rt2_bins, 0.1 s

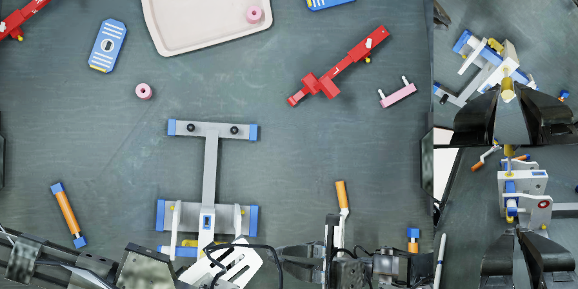R -149 -99 96, 6 94 -34, 100 -7 -1, 0. L -146 12 158, 1 0 -100, -64 77 -1, 15. Camera 3 6 871, 3 -2 -100, 0 -100 2

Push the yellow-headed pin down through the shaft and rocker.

0 128 128 128 128 128 128 255 128 128 124 128 128 128 255
